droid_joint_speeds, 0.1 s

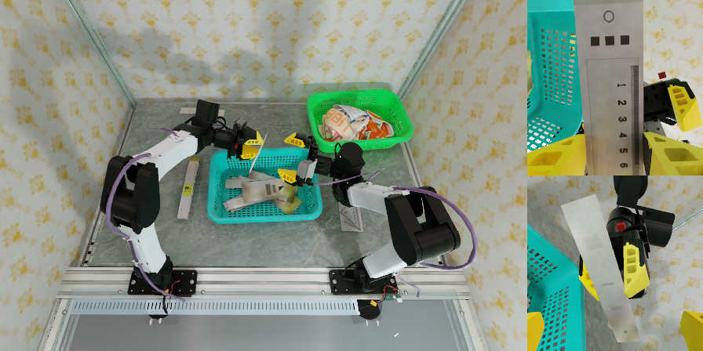R joints 16 90 35 57 -59 -54, 317 -64 216, 26 97 2, 54 -16 82, 92. L joints -15 108 80 -18 69 -61, 365 16 199, -6 -96 -27, 25 -28 93, 34. Camera -112 3 855, 50 -1 -87, 0 -100 0

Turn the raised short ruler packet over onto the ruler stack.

[-0.07, 0.11, -0.10, 0.49, 0.11, 0.92, 0.00, 0.04, -0.23, 0.03, -0.54, -0.65, 0.47, 0.69]
